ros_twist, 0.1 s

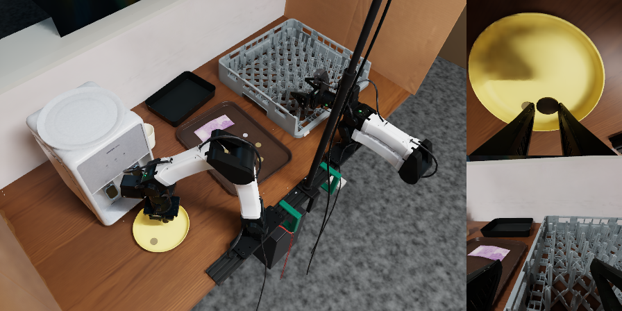R 242 -233 188, 99 11 -8, 11 -99 -2, 93. L 231 439 67, 2 1 -100, -74 -67 -3, 25. Camera -302 672 1134, 42 -42 -80, -70 -71 1

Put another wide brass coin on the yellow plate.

right_twist: {linear: {x: 0.000, y: 0.000, z: 0.000}, angular: {x: 0.00, y: 0.00, z: 0.00}}
right_gripper: {position: 0.093}
left_twist: {linear: {x: -0.010, y: 0.047, z: -0.048}, angular: {x: -0.03, y: 0.05, z: -0.03}}
left_gripper: {position: 0.020}
